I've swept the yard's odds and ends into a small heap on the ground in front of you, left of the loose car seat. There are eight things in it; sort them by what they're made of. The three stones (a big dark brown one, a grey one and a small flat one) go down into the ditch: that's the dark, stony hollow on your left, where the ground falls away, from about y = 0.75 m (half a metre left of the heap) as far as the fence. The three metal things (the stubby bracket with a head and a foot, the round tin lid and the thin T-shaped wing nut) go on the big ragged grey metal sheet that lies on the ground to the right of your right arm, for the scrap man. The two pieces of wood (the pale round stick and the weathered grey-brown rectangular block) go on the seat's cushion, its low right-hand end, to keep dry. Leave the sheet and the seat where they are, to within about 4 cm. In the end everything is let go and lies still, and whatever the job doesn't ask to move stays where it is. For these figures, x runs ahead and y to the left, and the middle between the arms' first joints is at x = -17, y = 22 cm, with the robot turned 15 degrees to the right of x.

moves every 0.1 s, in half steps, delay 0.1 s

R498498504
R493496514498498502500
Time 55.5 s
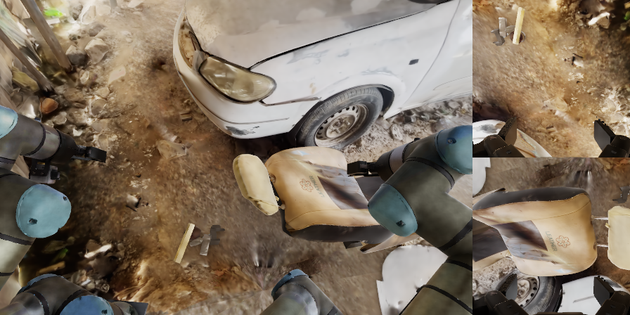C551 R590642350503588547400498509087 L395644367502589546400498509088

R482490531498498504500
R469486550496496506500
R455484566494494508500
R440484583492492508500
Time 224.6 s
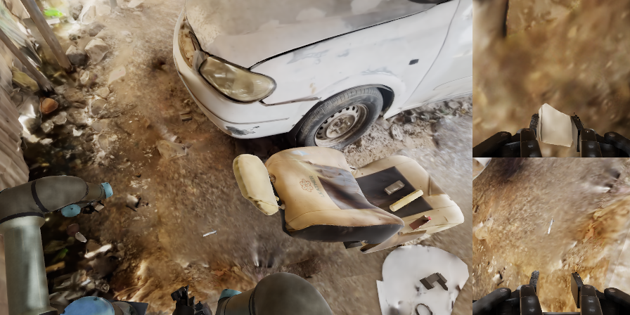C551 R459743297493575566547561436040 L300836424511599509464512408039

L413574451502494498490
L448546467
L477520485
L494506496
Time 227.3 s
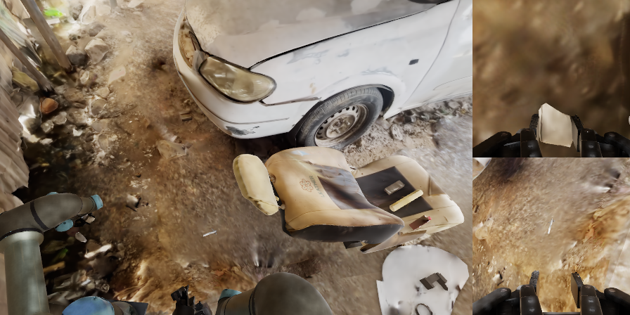C551 R459743297493575566547561436040 L285853416512599510467514407039

L500506500
L500506500
L500506500
L502506500
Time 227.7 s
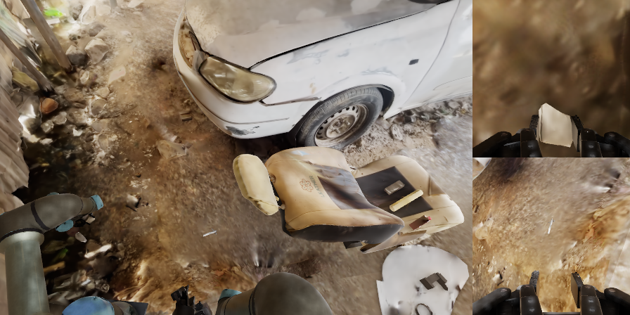C551 R459743297493575566547561436040 L285854416512599511467514407039

L502508500
L500500500
L500500500
L500498498
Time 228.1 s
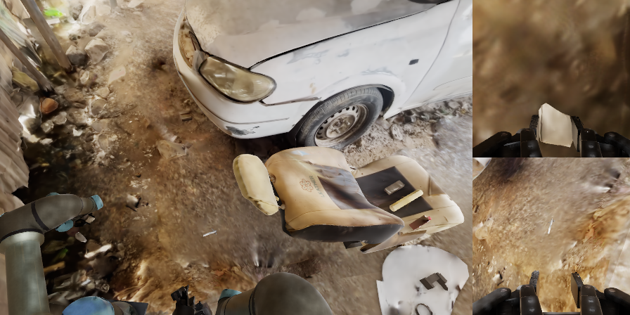C551 R459743297493575566547561436040 L284854417511599511467514407039

L498496500
hold
L500498502500500500516
L500496502502500500516
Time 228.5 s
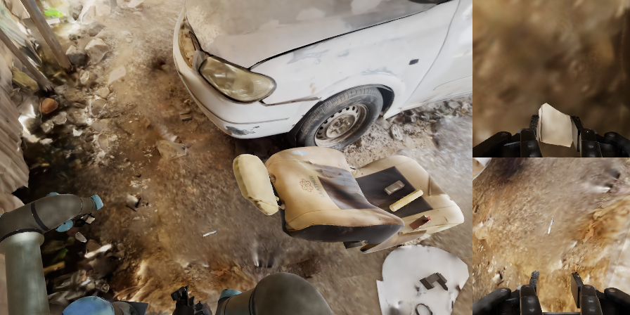C551 R459743297493575566547561436040 L284854416512599510467514407039

L500496502502500500516
L500498502500500500508
L498498502
hold
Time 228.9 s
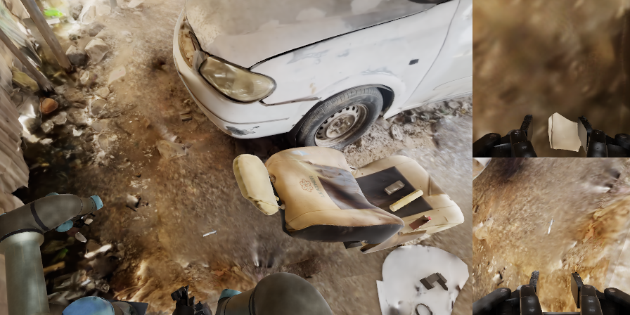C551 R459743297493575566547561436040 L284854417512599511467514407055

hold
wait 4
L498478498
L498458498
L508428494502504500530
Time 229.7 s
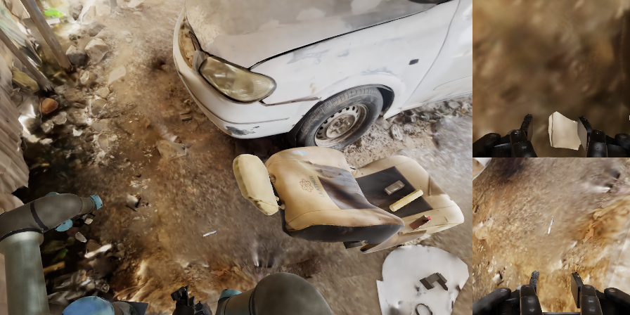C551 R459743297493575566547561436040 L284852417512599510467514407055

L515416487502508500530
L543406478506518498529
L561406475508528498517
L579408472508534496505
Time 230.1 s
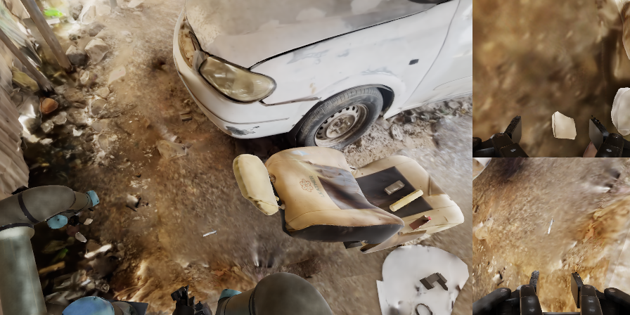C551 R459743297493575566547561436040 L289837414513598512461516410082

L579408472508534496500
L581410470508534496500
L579410470510534495500
L579410470508534496500
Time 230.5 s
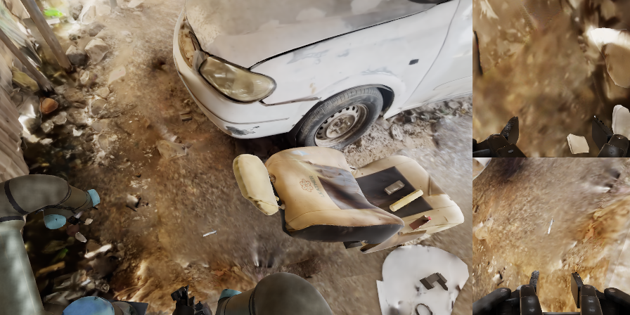C551 R459743297493575566547561436040 L304820408519597513443522421084

L579408470508534496500
L581408470508534496500
L579410470510534495500
L579410470510534495500
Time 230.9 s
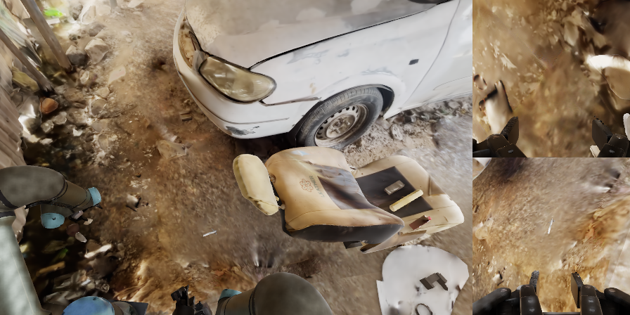C551 R459743297493575566547561436040 L318804402525596513428527436084

L579410470508534496500
L581410470508534496500
L581410470508534496500
L580410468508534496500
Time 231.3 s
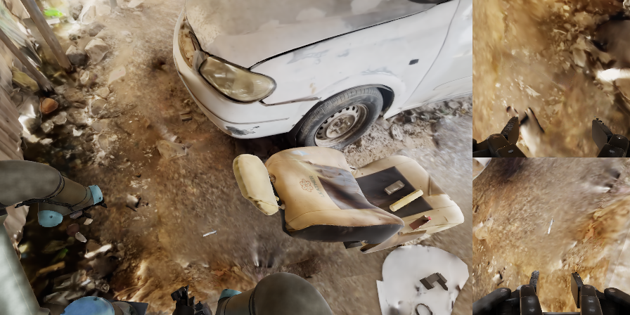C551 R459743297493575566547561436040 L333787397530594512417533455084

L580410468508534496500
L580410468508532496500
L581410470510534493500
L579410470508534494500
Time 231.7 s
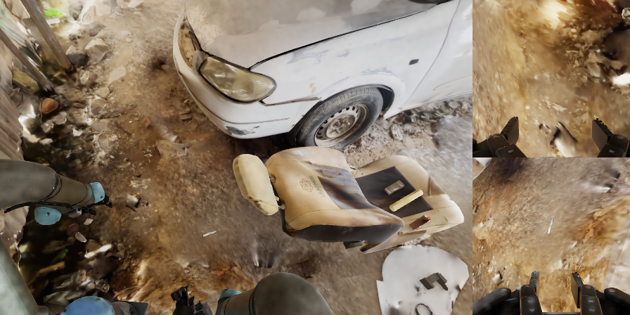C551 R459743297493575566547561436040 L348770391536593510411537475084

L578410468508534496500
L549444479506520498500
L522476491504508500500
hold
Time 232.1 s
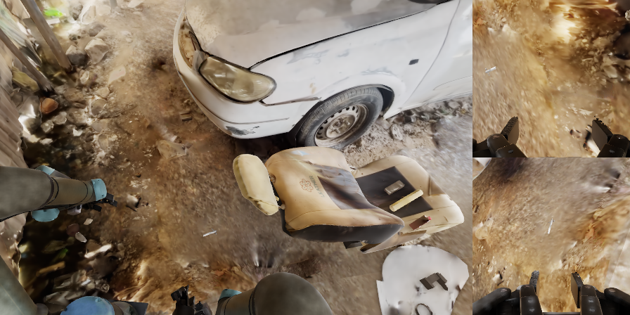C551 R459743297493575566547561436040 L360757387540591508409540493084

hold
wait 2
L504504504498500500500
L517512511494500502500
L537526520490498503500
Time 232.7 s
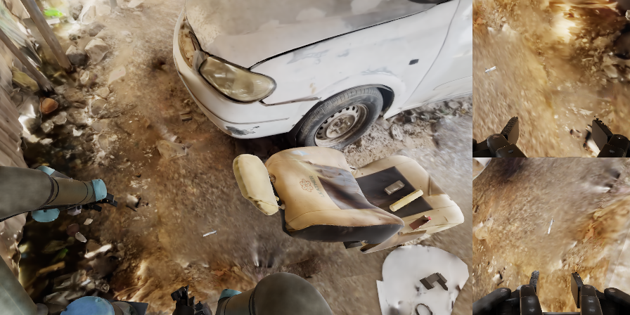C551 R459743297493575566547561436040 L360757387539592507409540492084

L560542529486498507500
L580554538484496509500
L600564543483496513500
L616572542481492515500
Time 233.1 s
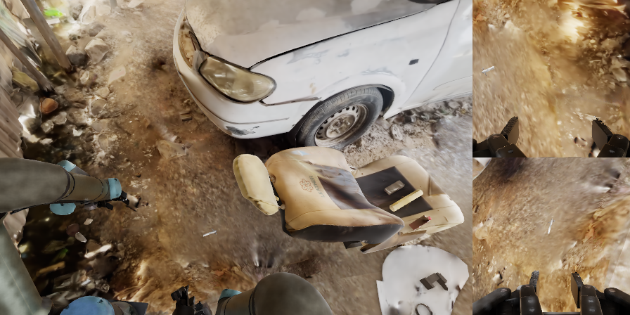C551 R459743297493575566547561436040 L372765392535594500407535488084

L632582539481492519500
L644588534481490521500
L654592526485492523500
L661594516487490525500
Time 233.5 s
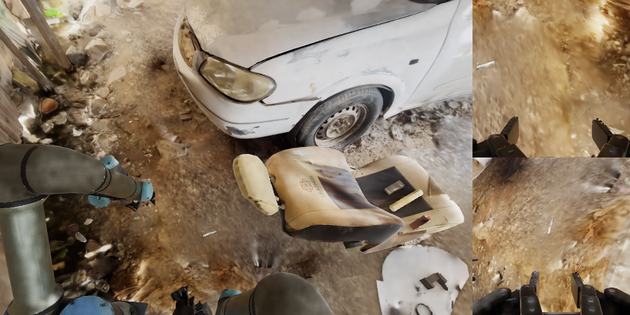C551 R459743297493575566547561436040 L396779399524597491405522479084

L664596503491490526500
L666596491495488528500
L661592479499490526500
L653588470501490524500
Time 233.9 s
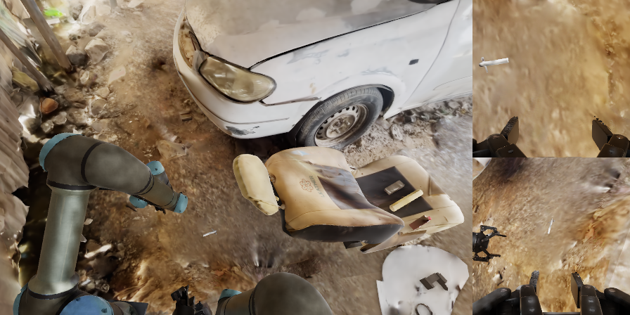C551 R459743297493575566547561436040 L426796400508599487404504472084

L642584464503490522500
L630578459507490522500
L614568456509492518500
L594558457509494514500
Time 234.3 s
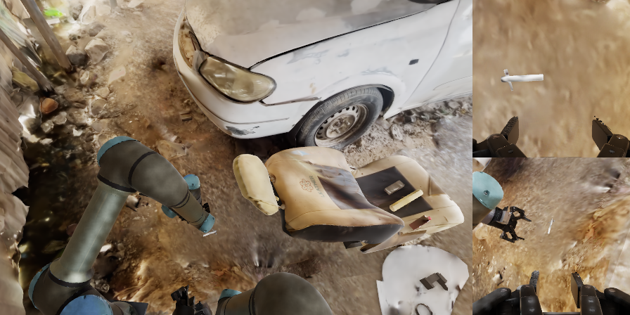C551 R459743297493575566547561436040 L452811393495599490406492466084

L574548462509494510500
L555536471506496508500
L533522480504496506500
L514510491
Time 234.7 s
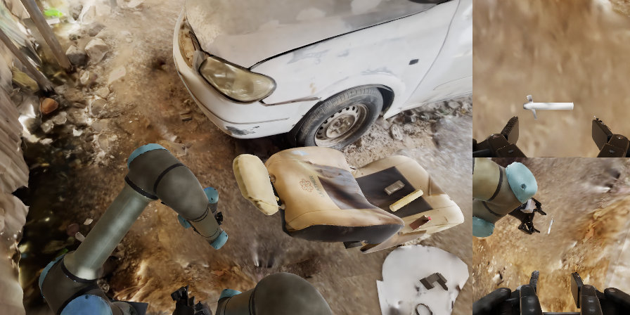C551 R459743297493575566547561436040 L465819387489599495408488463084

L502504496
hold
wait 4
L500510500
L498518500
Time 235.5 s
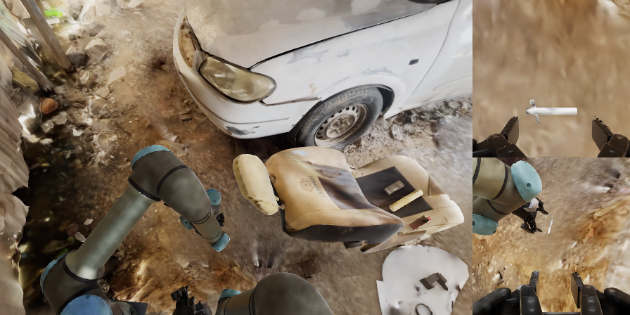C551 R459743297493575566547561436040 L466820386488599495408487462084

L498522500
L500518500
L500516502
L500514502
